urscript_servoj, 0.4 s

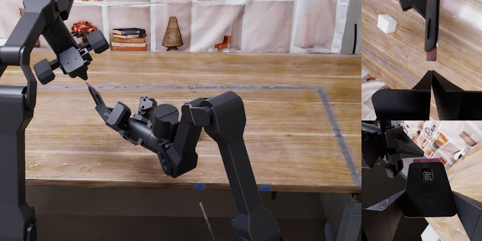R joints 38 119 48 83 -22 55, 361 111 171, 49 85 17, 62 -20 -76, 60. L joints -5 115 126 -81 14 148, 436 169 233, 30 -27 -91, -36 86 -37, 0. Camera -656 -101 855, 82 2 -57, 2 -100 0
servoj([0.6622, 2.0848, 0.8304, 1.4432, -0.3861, 0.9518]) # right
rq_move(76) # right
servoj([-0.0914, 2.0144, 2.1974, -1.4178, 0.2473, 2.5811]) # left
rq_move(255) # left

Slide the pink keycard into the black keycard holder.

rq_move(138) # right
servoj([-0.1086, 1.9537, 2.0795, -1.3497, 0.2445, 2.5618]) # left
